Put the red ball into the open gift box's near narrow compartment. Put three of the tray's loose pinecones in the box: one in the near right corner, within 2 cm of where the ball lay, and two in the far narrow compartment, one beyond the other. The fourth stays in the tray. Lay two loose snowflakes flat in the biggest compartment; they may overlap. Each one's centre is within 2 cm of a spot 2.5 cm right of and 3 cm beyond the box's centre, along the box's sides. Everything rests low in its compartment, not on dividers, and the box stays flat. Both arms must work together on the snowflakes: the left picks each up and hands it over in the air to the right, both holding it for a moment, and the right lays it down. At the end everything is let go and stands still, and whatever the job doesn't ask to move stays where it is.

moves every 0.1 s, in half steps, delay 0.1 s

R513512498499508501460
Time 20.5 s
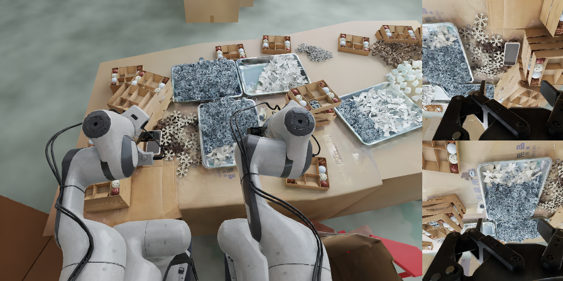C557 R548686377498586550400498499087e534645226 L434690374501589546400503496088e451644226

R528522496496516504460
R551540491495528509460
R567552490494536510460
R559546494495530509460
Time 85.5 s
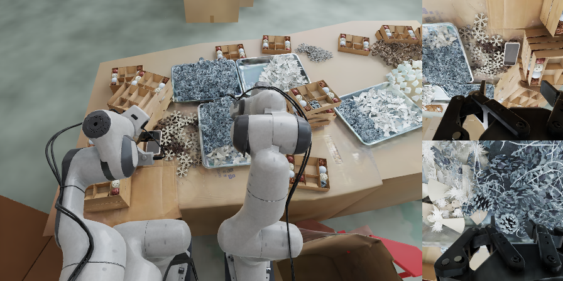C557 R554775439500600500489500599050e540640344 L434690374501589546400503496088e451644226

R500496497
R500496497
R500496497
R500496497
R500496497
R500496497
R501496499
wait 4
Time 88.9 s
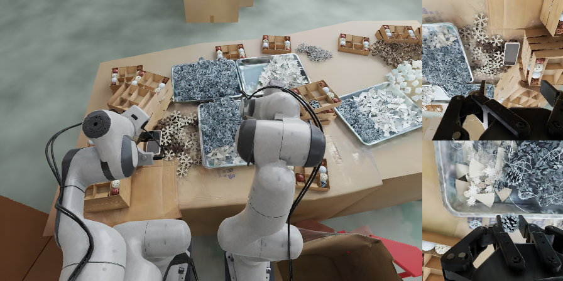C557 R565761425500600499489501599032e542629330 L434690374501589546400503496088e451644226

R551494422
R548494425
R550492426
R552492426501500499490
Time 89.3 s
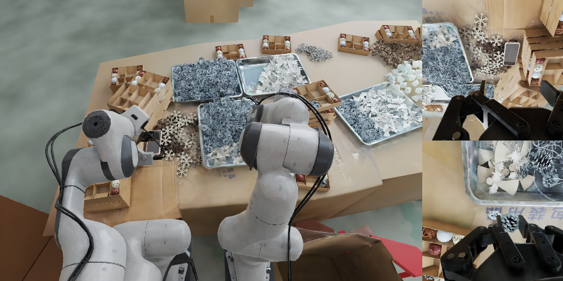C557 R574762413499600499489501599032e544626323 L434690374501589546400503496088e451644226

R553492429
R558492432499504499490
R564494434494508497490
R566494438491508498490
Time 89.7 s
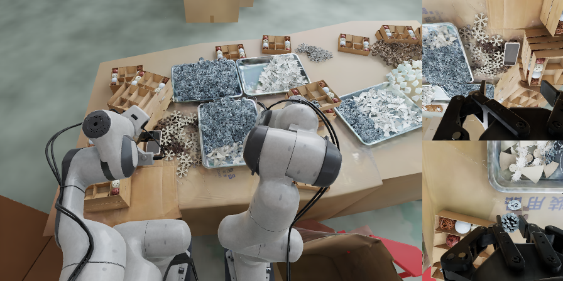C557 R582761402499600498491502600032e545623318 L434690374501589546400503496088e451644226

R572494441489512498490
R575494440483514498490
R575492443480516498490
R579494447479518497490
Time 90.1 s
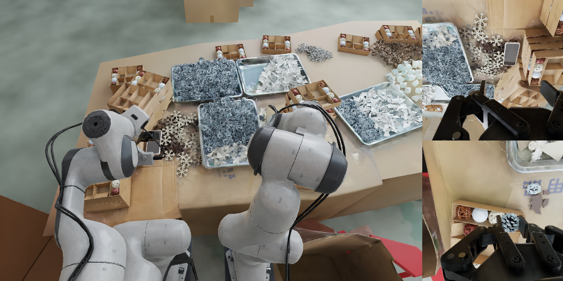C557 R592762393498600494499506600032e547623316 L434690374501589546400503496088e451644226

R581496457479520497490
R573500469479518497490
R561512480480516495490
R552522487481514494490
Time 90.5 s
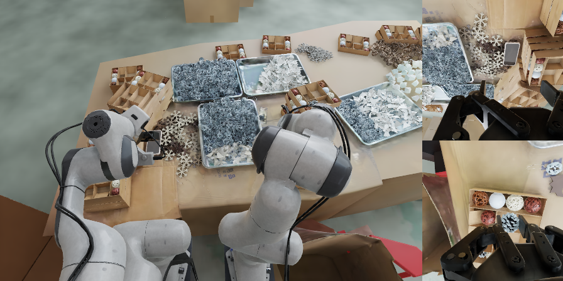C557 R601761384496599487506513599032e550623315 L434690374501589546400503496088e451644226

R542530495484512494490
R534534498486510495490
R530524503488508495490
R527522506490506494490
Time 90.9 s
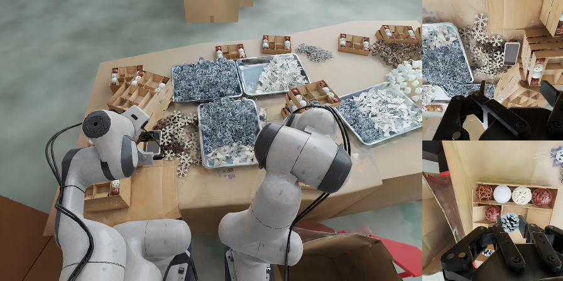C557 R605765382495599483510517598032e551625319 L434690374501589546400503496088e451644226

R525520509491506495490
R522520509491504495490
R522522509494504495490
R522524511494504495490
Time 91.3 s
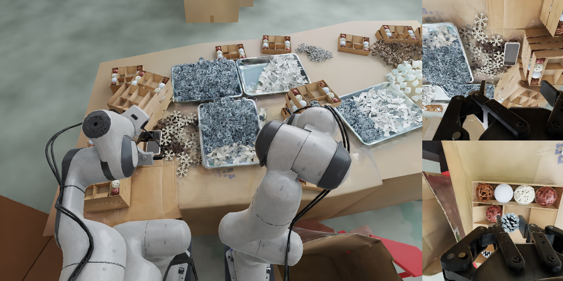C557 R605767381495598482511519598032e552626321 L434690374501589546400503496088e451644226

R522526511495504493490
R522522514497504495490
R522518514497504495490
R521512516497504495490
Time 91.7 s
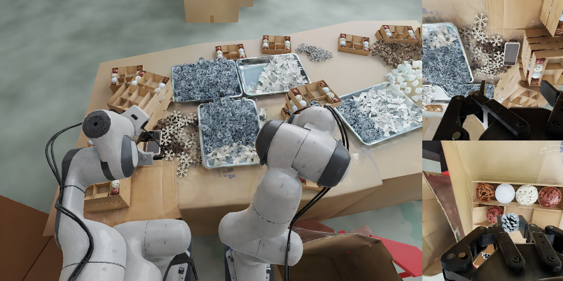C557 R606769381495598480511520597032e553627322 L434690374501589546400503496088e451644226

R519508517497504495490
R519508517497504495490
R519508517497504495490
R516508515497504495490
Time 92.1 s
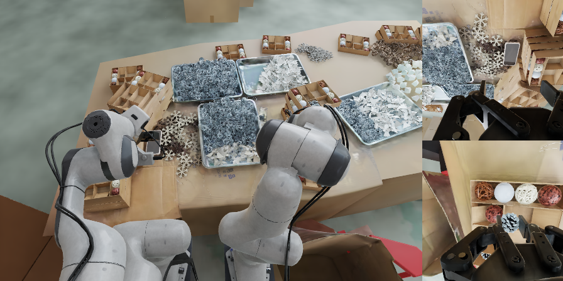C557 R606770381495598480511520597032e553627323 L434690374501589546400503496088e451644226

R512506508
R506504503
hold
hold
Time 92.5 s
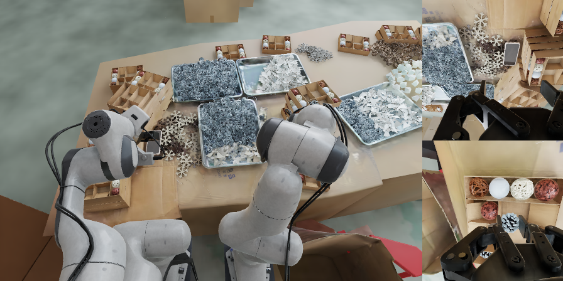C557 R608771383497598479513521597032e554629326 L434690374501589546400503496088e451644226

R497496497
R497496497
R497496497
R497496497
R497496497
R497496497
R497496497
R497496497
R497496497
R497496497
R497496497
R497496497
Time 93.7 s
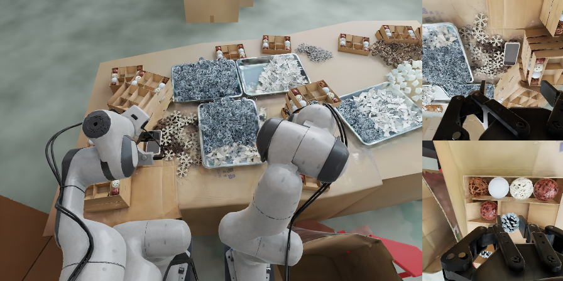C557 R609771383498598479513521597032e554629326 L434690374501589546400503496088e451644226

R496498496
R496500496
R498500496
R498502496
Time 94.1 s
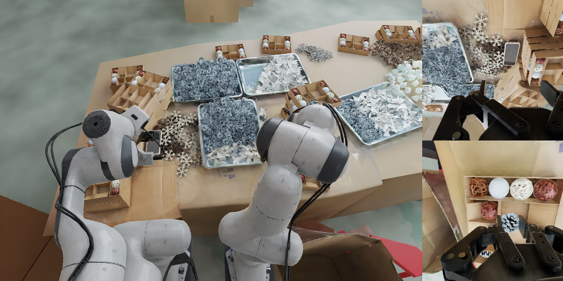C557 R608771383497598479513521597032e554629325 L434690374501589546400503496088e451644226

hold
hold
hold
hold
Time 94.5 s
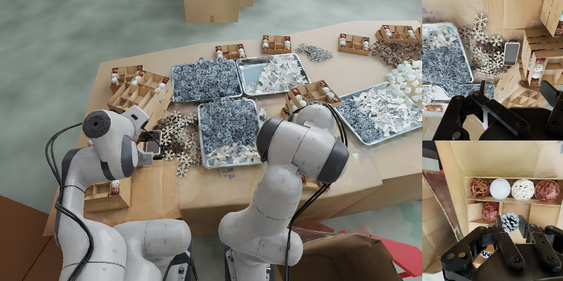C557 R608771382497598479513521597032e554628325 L434690374501589546400503496088e451644226

hold
R503504503
R503508503
R503514503
R504520501501502501490
R503524503
R504528504
R505532507
R503536511
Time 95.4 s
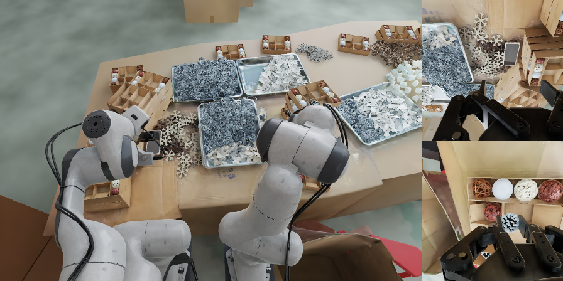C557 R608772381497598478514522597032e554629325 L434690374501589546400503496088e451644226

R503534511
R504528514
R504524514
R505520515
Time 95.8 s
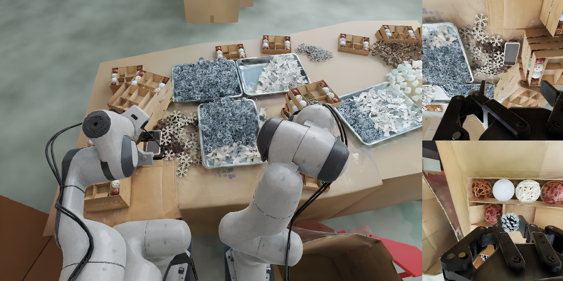C557 R608774381497597477513523596032e554629327 L434690374501589546400503496088e451644226

R505518515
R506518514
R505516512
R503512508
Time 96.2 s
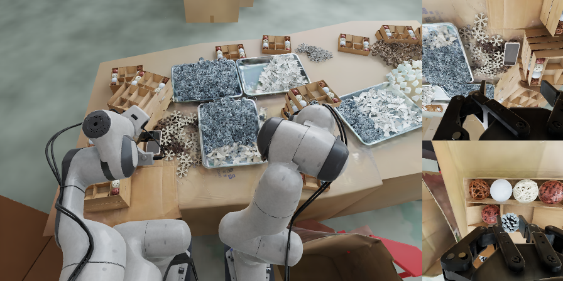C557 R608775382497598479514521597032e555630327 L434690374501589546400503496088e451644226

R505506507
R503502505
R504498504
R503496503
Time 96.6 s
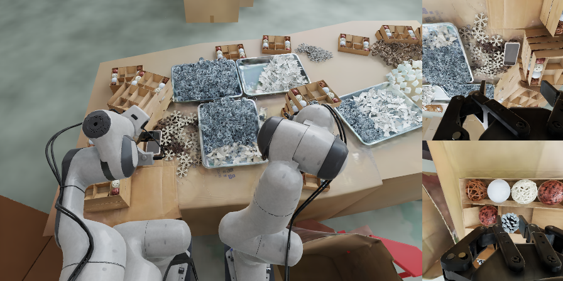C557 R608776382497598479515521597032e555631328 L434690374501589546400503496088e451644226

hold
hold
hold
hold
R499500499499500499514 L507522504496502502485
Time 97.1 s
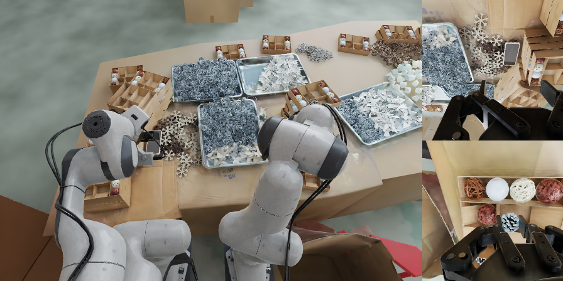C557 R608776383497598480514520597032e555631328 L434690374501589546400503496088e451644226

R499500499499500499505 L516544506492504500485
R497494497499500499505 L523572510487506502488
R497488495 L532590515485508502500
R495486493 L528580517487508502500
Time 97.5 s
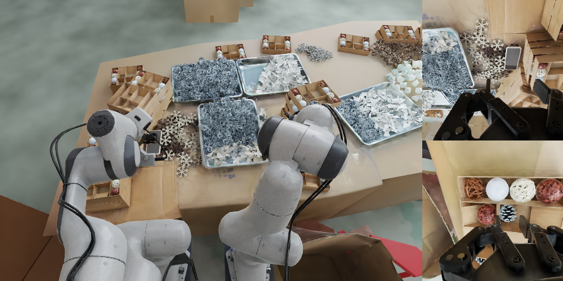C557 R608776383497598480514520597036e555631328 L436695374501591541400503498073e450642228

R495478493 L528582520487508502500
R495472493 L530584521487508502500
R495468493 L527574518490506502500
R495450493 L528580520489506503500
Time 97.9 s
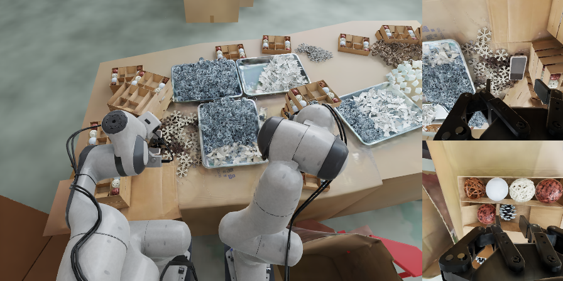C557 R608775383497598480514520597036e555630328 L440707375502594534400502502073e448636234

R495434493 L531584519487506502500
R497434492 L527574518490506502500
R483426501 L529580518489506501500
R468424512 L531584519487506502500
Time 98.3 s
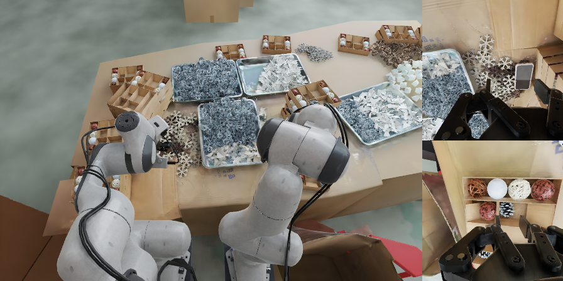C557 R608769384496598481514520597036e554628325 L443718377502596528400500506073e447630242

R464434513 L528576517489504501500
R447452523 L529576515489504501500
R434472529 L529576515489504501500
R424484534496504496500 L531576517489504501500
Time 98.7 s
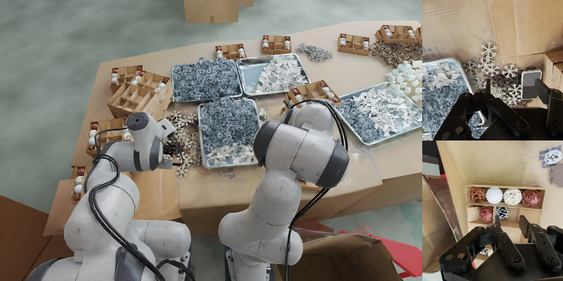C557 R603762388496598481512519597036e551626321 L447729378501598521400499510073e446624253

R419492540497502497500 L532578518489504501500
R417492542 L534580519487502499500
R422492543500502497500 L532578521487502499500
R422492546503500497513 L531578522487502499500
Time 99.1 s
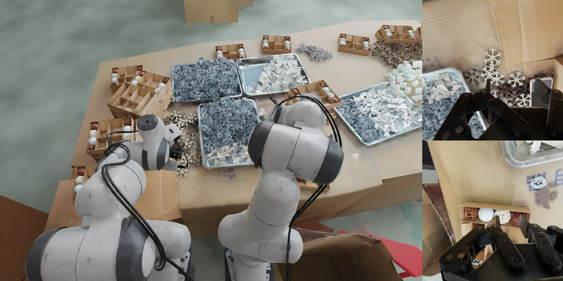C557 R591761395497598481510519598036e548625322 L450740379501599515401499514073e447620266

R421492550504498498513 L531578525487502499500
R424494553505498497511 L531578525487502499500
R425496557508496497500 L533578524487502499500
R425498560511494497500 L531580522489504501500
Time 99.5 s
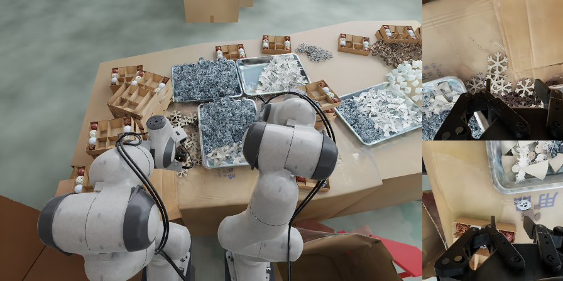C557 R579761402497598483506517598050e545626323 L454751381500600508401499516073e448617281

R428500559513494498500 L528578522489504501500
R427502561513494498500 L524570518492502500500
R428502562514492496500 L519562517493500499500
R430504563514492496500 L515554516
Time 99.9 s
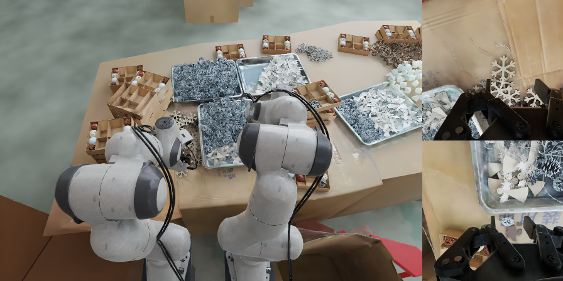C557 R567760411498599488500512599050e542626324 L457761382499600502402499519073e450617295

R427504564513492498500 L512548513497500497500
R431504562513494498500 L511542512
R438504557511494497500 L509536508
R454506545508498497500 L507528507
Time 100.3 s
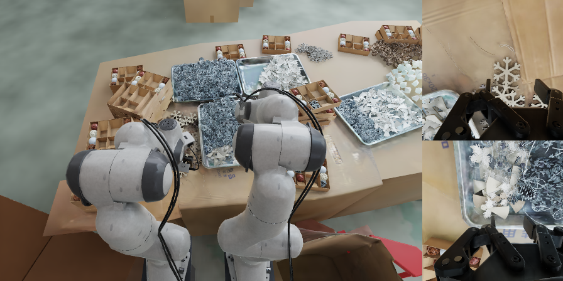C557 R556760419498600494492506600050e540626326 L458768383499600499402499519073e452619304

R463508539508500497500 L507528507
R469508534507500498500 L505528507
R473508530507500498500 L505528507
R475508528505502497500 L506526505
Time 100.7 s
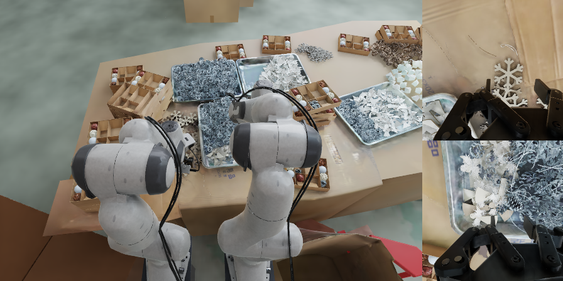C557 R550760424499600497489502599050e538627328 L459772384499600499402500519073e452620309

R483506522 L506520505
R488508516 L506518505
R494510513 L503518505
R495514512 L503520505
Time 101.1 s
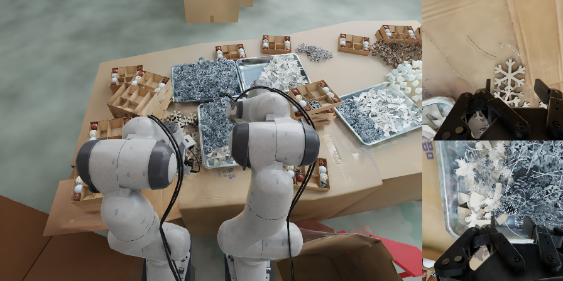C557 R548761426499600498487501599050e538628329 L459775384499600499402500519073e453621312

R495516512 L504522504
R494516510504504498500 L504522504
R494512510 L504516504
R495508509 L503510505
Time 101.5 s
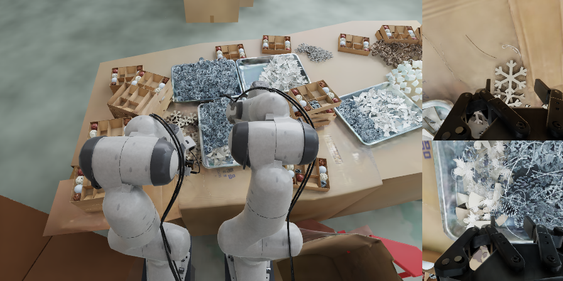C557 R548763426499600499487501599050e538629330 L459777384500600499402500519073e453622315

R495504506 L503506505
R495502506 L503502505
R496502504 L503502503
R496502502 L503502503
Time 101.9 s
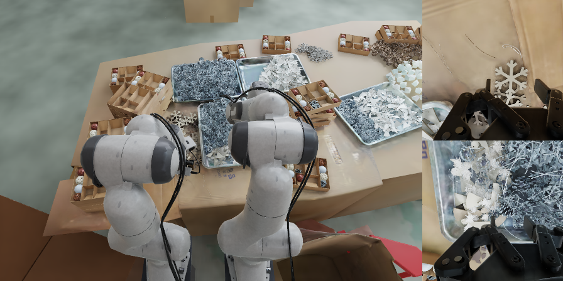C557 R547763427499600500488500599050e538629331 L459778384500600499402500519073e454622316

hold
hold
R504500498
R505500497
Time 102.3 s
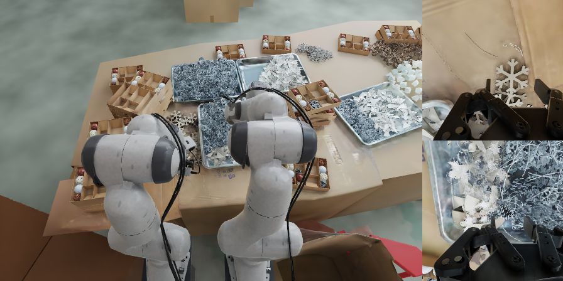C557 R547764428499600500489500599050e537629331 L459778385500600500402500519073e454622316

R503500497
hold
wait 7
R501512501 L499504501506500503500
R502524504 L497510503513500501500
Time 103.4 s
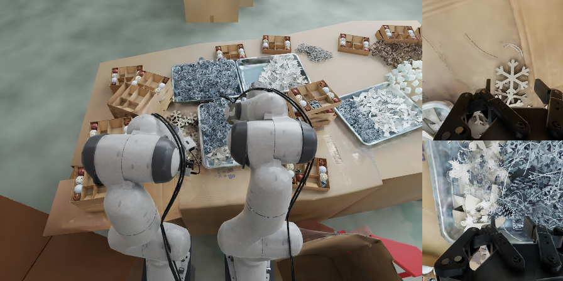C557 R547764427500600500489500599050e537629331 L459778384500600500402500519073e454622316

R502534504 L497518503517500502500
R502540504 L497522500520500502500
R502540504 L497524500516500501500
R502536504 L499524499513500501500
